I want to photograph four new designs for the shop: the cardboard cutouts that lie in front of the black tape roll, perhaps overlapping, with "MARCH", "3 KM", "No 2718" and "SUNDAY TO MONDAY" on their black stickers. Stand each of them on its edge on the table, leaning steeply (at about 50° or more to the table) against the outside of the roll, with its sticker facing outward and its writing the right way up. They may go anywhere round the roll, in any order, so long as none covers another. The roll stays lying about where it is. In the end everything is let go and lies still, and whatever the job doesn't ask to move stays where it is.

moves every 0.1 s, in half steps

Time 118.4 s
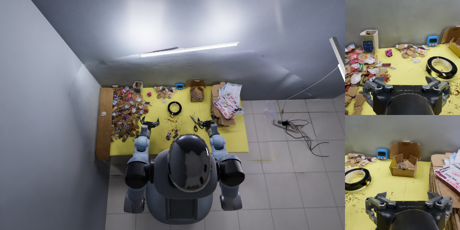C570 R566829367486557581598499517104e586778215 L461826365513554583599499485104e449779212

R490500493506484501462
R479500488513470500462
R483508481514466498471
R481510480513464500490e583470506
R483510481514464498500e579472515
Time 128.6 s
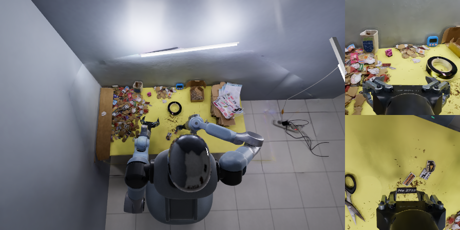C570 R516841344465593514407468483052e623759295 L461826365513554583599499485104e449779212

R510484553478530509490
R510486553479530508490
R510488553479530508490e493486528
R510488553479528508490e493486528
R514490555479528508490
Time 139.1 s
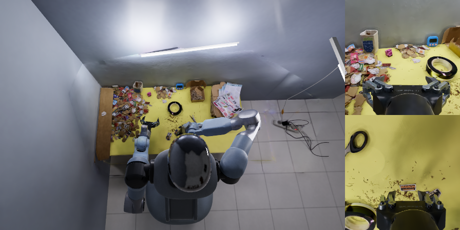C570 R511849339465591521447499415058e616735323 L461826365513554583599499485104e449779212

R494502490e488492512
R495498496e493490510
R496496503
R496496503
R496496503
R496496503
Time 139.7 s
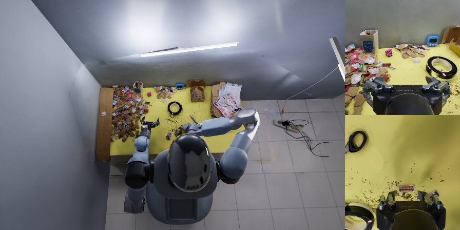C570 R511849338466591521448500415058e614734325 L461826365513554583599499485104e449779212

R497496501
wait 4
R497504501
R495510502500498500500
R496512503500496500500
R498514504
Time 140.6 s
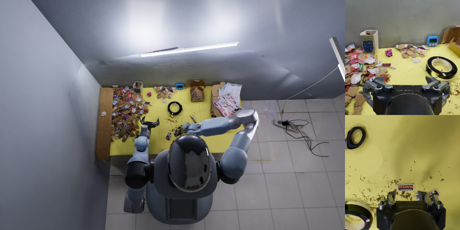C570 R509850338465591521449500414058e613734325 L461826365513554583599499485104e449779212

R502514501
R502512501e491492509
R503512499e490490511
R504510502
R504508502
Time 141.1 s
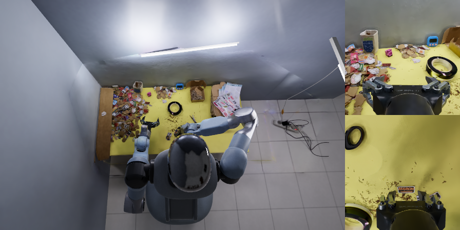C570 R509852339465591521450500414058e611734327 L461826365513554583599499485104e449779212

R503508499
R501506498
R501504498
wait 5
R503502499
R503504499499498502500
R503504499499498502479
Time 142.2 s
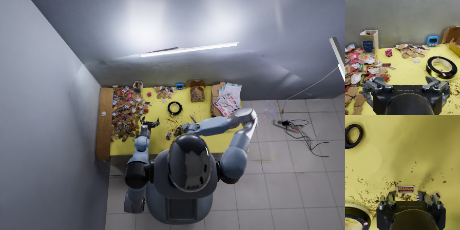C570 R509853339464591520450500413056e611734327 L461826365513554583599499485104e449779212

R504502500498500499479
R505504498498500499484
R506500496499500497493
R506498496499502497493
R505500498498500499493
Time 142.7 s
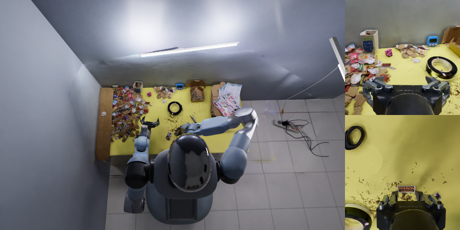C570 R509852339464591520450500413044e611734327 L461826365513554583599499485104e449779212

hold
hold
R504500502
R504500502
R504500502
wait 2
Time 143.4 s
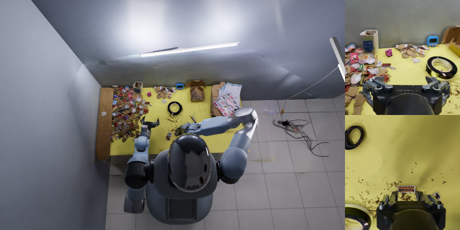C570 R509852338464591519451499413044e612733326 L461826365513554583599499485104e449779212

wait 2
R502486501497504505490
R501472503495506511490
R496468505494508517504
R490470506493508519500
R495480506493510519490
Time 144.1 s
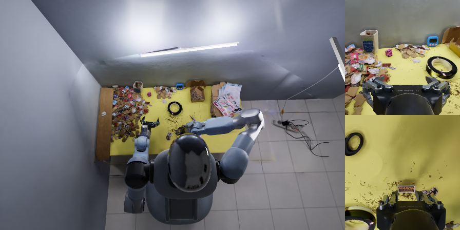C570 R511848339456588517446489417044e619731323 L461826365513554583599499485104e449779212

R492482507492510521490
R494486504491512520504
R497486507491512518500
R496484509491514518490
R498484510491514518490
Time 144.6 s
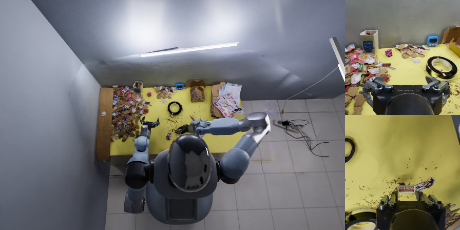C570 R511845340444581515440472425044e626730317 L461826365513554583599499485104e449779212

R498486510491514518504
R499486511491516518500
R499486511489518519490
R499486511489520519490
R499486515490522517504
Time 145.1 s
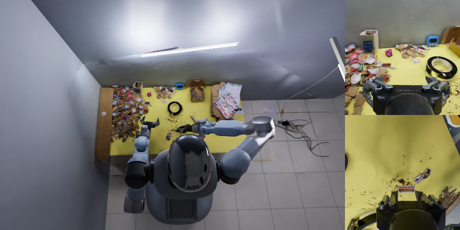C570 R512842341434573517435455439044e631731311 L461826365513554583599499485104e449779212

R500486513488524516500
R501484516487526518490
R501486516487528518490
R503488517487528518504
R501486516484530519500
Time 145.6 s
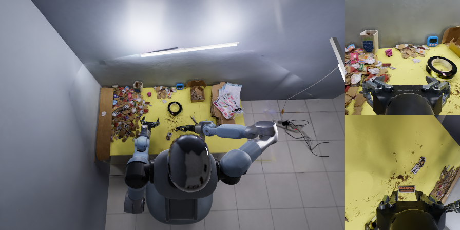C570 R513840344429566524431440460044e634733305 L461826365513554583599499485104e449779212

R504488520483532516490
R502488519485530517490
R502488519485530517504e510520469
R505492518483530516500e508522468
R504492520483532518490
